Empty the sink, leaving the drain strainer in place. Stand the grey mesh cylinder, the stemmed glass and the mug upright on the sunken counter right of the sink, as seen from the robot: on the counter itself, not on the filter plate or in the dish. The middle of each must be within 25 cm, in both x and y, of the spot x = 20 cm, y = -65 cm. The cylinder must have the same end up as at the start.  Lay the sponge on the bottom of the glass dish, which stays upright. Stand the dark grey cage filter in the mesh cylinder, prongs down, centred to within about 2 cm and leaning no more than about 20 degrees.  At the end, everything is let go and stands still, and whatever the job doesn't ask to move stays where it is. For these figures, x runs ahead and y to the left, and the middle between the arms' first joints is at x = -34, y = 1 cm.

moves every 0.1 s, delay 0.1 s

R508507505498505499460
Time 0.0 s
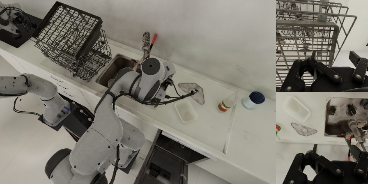C560 R534686379524587542411503545089e451643253 L308685495521587545411498546089e317626348

R516514509497511498460
R526522515495517496460
R535528518493522494460
R540531520492524493460
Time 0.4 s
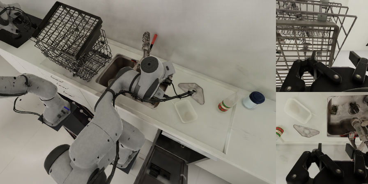C560 R535688380527588540414504551068e450641256 L308685495521587545411498546089e317626348

R542532521492524494460
R543531521492524494460
R543528523492524494460
R542526525493525494469
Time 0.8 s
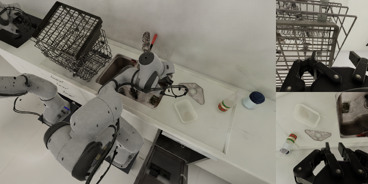C560 R544699385540588525429513569031e448631273 L308685495521587545411498546089e317626348

R541526527493525495478
R540527528495524496487
R539528530497523497500
R537530531499523497500
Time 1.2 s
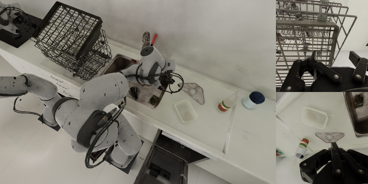C560 R555708390550586505452523585000e453622296 L308685495521587545411498546089e317626348

R535531532501522498500
R531533533504522499500
R528534534506521500500
R524535534509521502500
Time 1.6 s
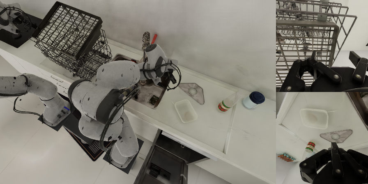C560 R563718397553585494473523593000e465618312 L308685495521587545411498546089e317626348

R521536534511520503500
R516537534514518504500
R513537535517517504500
R508536534520514504500
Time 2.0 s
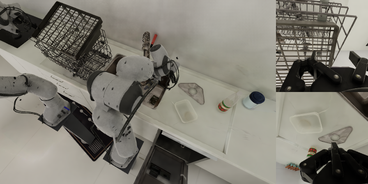C560 R568729405550587494491512599000e481618320 L308685495521587545411498546089e317626348

R504534532522512504500
R500534530523511505500
R496535529524510506500
R493539525523510508500
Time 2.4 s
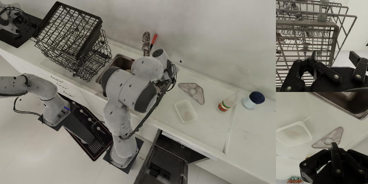C560 R568739414546589507503491600000e493619323 L308685495521587545411498546089e317626348

R490542522523509509500
R487544519521508511500
R485545518519507513500
R482546517517506515500
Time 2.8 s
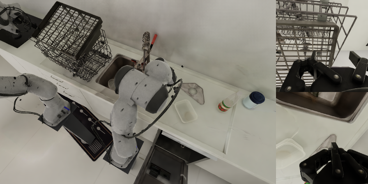C560 R565751420540589523514470594000e504623326 L308685495521587545411498546089e317626348

R481545517515506516500
R482544517514504516500
R482543516513503517500
R481543514511502518500
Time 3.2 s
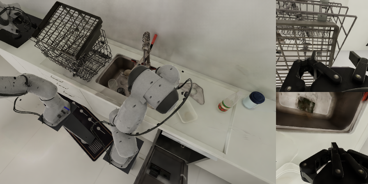C560 R558764422527590534524459588000e516629329 L308685495521587545411498546089e317626348

R481544513510502519500
R480544511508501519500
R479544510507500519500
R479544508505500518500
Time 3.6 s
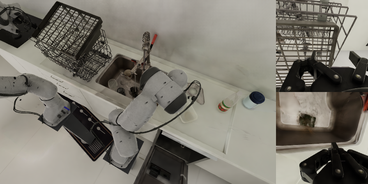C560 R551776424511590541533458584000e528637333 L308685495521587545411498546089e317626348

R479544506503500517500
R481543504500499515500
R481542503499499514500e545545481
R481542498496500512500e537541484
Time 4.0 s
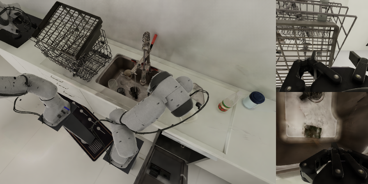C560 R544789424497591542539463584000e538648334 L308685495521587545411498546089e317626348

R479544493492500510500
R480544491487499506500
R482542492484499503500
R486538492481499500500
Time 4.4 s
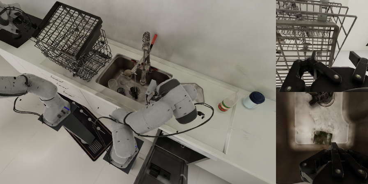C560 R538802421488594533542475587000e547658332 L308685495521587545411498546089e317626348

R489535491479499497500
R490534490477499495500e487507538
R490534489475498494500e483508543
R492534488476499493500
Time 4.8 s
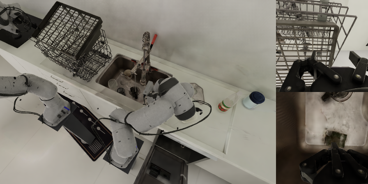C560 R533813416489599513541493591000e547663338 L308685495521587545411498546089e317626348

R495532489478499493500
R498529490481500494500
R501521493487501496500
R504518495491501497500
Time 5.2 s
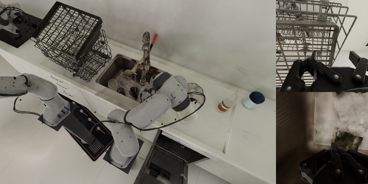C560 R529822413495600492539510592000e542666348 L308685495521587545411498546089e317626348

R505516496493501498500
R505516496494502498500
R504515497495502498500
R503513498495502498500
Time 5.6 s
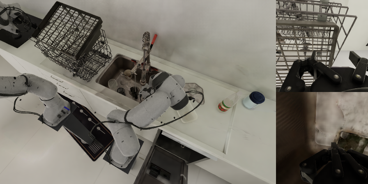C560 R529826412497599486538514591000e542669352 L308685495521587545411498546089e317626348

R502512498495501498500
R503511499495501498500
R503510499496501498500
R503508499497502498500
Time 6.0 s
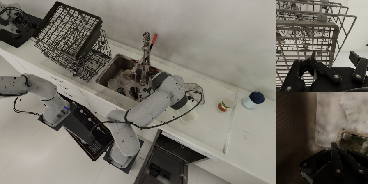C560 R529829411497599484538516591000e541672353 L308685495521587545411498546089e317626348

R503505499497502499500
R504503499497502499500
R504501500498501499500
R504501500
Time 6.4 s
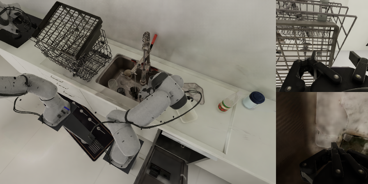C560 R528831411497598483539517591000e541673354 L308685495521587545411498546089e317626348

R504500499
R503500499
R502500500
hold
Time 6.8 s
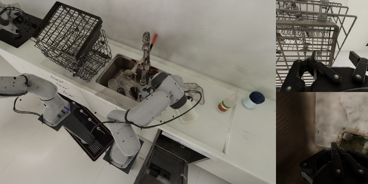C560 R529831411498598482540518590000e541673355 L308685495521587545411498546089e317626348

hold
hold
hold
hold
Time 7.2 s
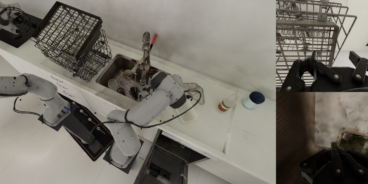C560 R529831411498598481540518590000e540673356 L308685495521587545411498546089e317626348

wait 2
R502507498498500498500
R504515498496500495500
R505522498494500493500
R504527500494501492500
R506525506496498493500
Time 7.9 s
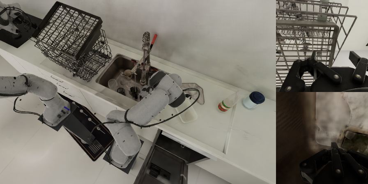C560 R531834409502597477540521589000e539675358 L308685495521587545411498546089e317626348

R508523510499495495500
R510516519503489498500
R510512525506484500500
R509508530508480501500
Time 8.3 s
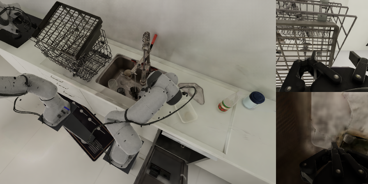C560 R532839412507597475535521591000e536679362 L308685495521587545411498546089e317626348

R505507535510478502500e499511504
R501507538511477503500e499512504
R499507539511476503500
R499503535511478503500
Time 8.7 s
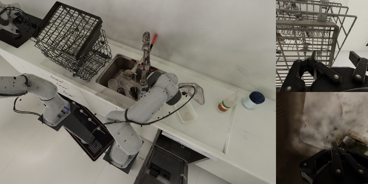C560 R534839420509598483515515598000e536681363 L308685495521587545411498546089e317626348

R500499531511479503500
R500490523510483503500
R499482517510485504500
R500481516508482502540
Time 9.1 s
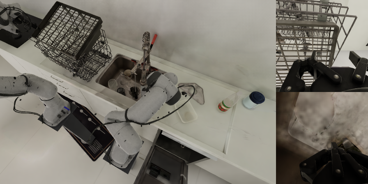C560 R534838429509599493495508600000e536682364 L308685495521587545411498546089e317626348

R502482517507478500540
R502484517506476498540
R500487516505477498540
R499490515505480498540
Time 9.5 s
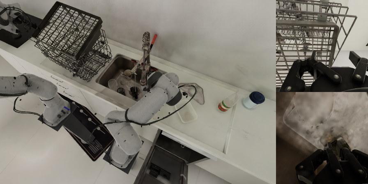C560 R536835433510600499475504597024e537681362 L308685495521587545411498546089e317626348

R499492511504486499540
R500493510504488499540
R500494511504488499540e498496501
R500493512504487498534e497496502
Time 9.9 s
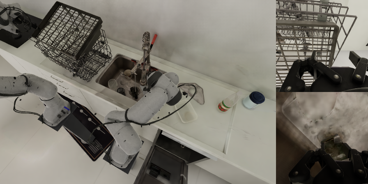C560 R536833436511599501463503593054e537681363 L308685495521587545411498546089e317626348

R501493513504486498526
R502494511504488497517
R502495508504492498509
R501496505503495498500
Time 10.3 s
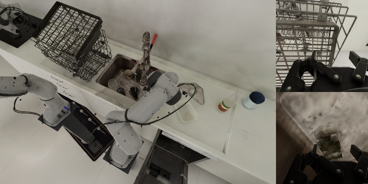C560 R536832439512599504452502588089e536681363 L308685495521587545411498546089e317626348

R501497503503497499500
R501497502503497499500
R501497502503498499500
R501497501
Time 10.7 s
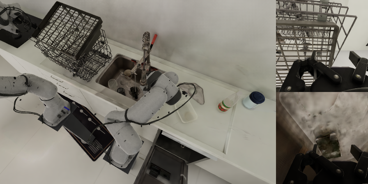C560 R536832440512599506449501586089e536681363 L308685495521587545411498546089e317626348

R500497500
R499497499
R498498498
R498499498
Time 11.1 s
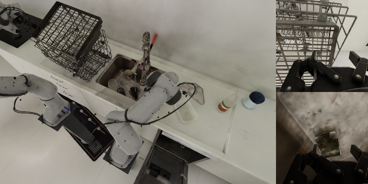C560 R537832440513599508448500586089e536680363 L308685495521587545411498546089e317626348

R498499497
R499500498
hold
hold
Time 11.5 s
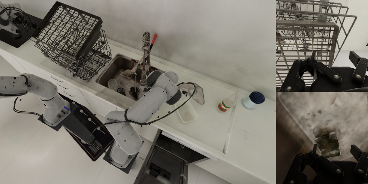C560 R536831440513599508449500586089e536680363 L308685495521587545411498546089e317626348

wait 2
R502505498498496498500
R504509497495492495500
R506516496494490494500
R506520497494490494500
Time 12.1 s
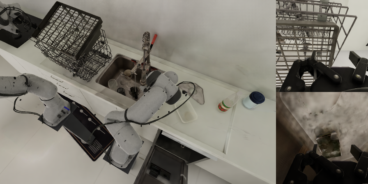C560 R536832439514599507446502584089e535680364 L308685495521587545411498546089e317626348

R507522499495492495500
R507519502496494496500
R506520503497496498500
R506519504498497499500
